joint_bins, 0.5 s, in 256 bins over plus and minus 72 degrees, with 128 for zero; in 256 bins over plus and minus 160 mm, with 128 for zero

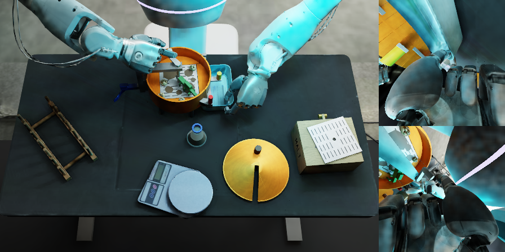R joints 85 -67 -4 120 -76 19 16, 269 -46 237, -51 50 -70, -74 -67 6, 28, tips -47 -78 199, -44 -115 199, -24 -78 97, -3 -79 92, 16 -86 82. L joints 86 -57 -40 107 -66 -36 -12, 364 138 41, 1 -60 -80, 96 22 -16, 0, tips -37 93 187, -39 101 187, -24 80 99, -4 81 93, 15 86 83. Camera 988 7 1223, -43 1 -91, 2 100 0

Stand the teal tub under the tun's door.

128 128 128 128 128 128 128 84 128 128 128 128 128 128 128 128 128 128 128 128 128 128 128 128 131 129 128 128 127 125 0 128 128 128 128 128 128 128 128 128 128 128 128 128 128 128
